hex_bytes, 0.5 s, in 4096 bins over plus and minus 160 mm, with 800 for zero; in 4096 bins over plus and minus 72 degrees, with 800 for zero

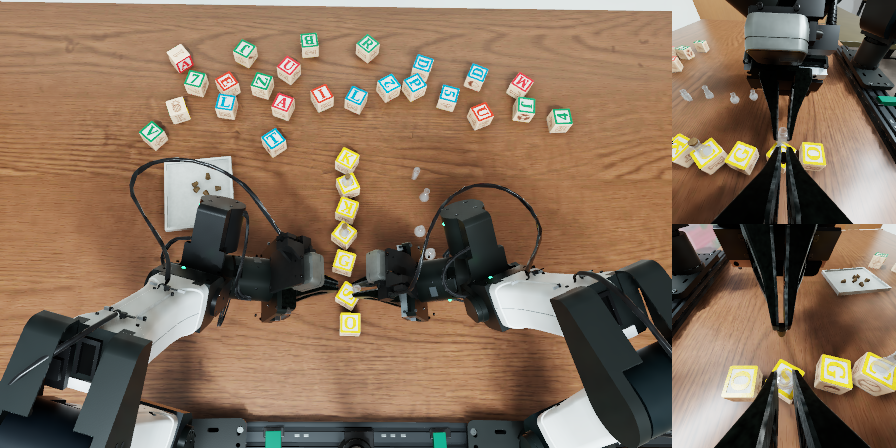R 50 820 194, -91 42 -3, -3 -1 100, 14. L 3 791 192, 91 41 1, 3 -4 -100, 7. Camera 877, 2 94 34, 100 -2 0

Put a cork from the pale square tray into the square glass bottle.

7F380788C800800800E597D37F8836800800800F73
